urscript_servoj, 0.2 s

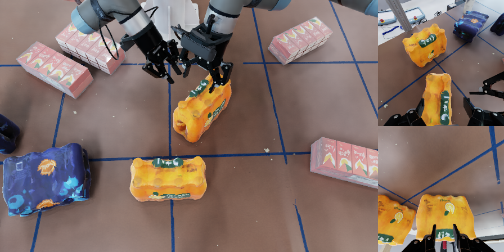R joints 18 -62 104 -52 83 -154, 384 9 162, 41 53 -74, -79 61 0, 40. L joints -31 -124 -110 -97 -98 -35, 448 75 205, 31 -23 -92, -63 -78 -1, 88. Camera 852 -4 791, -42 7 -90, 6 100 5
servoj([0.3105, -1.0746, 1.8103, -0.9068, 1.4552, -2.6837]) # right
rq_move(139) # right
servoj([-0.5326, -2.1671, -1.9250, -1.6920, -1.7119, -0.6037]) # left
rq_move(0) # left

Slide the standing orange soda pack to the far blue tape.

servoj([0.3281, -1.0690, 1.8942, -0.9965, 1.4725, -2.6867]) # right
rq_move(19) # right
servoj([-0.6365, -2.3063, -1.8687, -1.3422, -1.9620, -0.4245]) # left
rq_move(1) # left
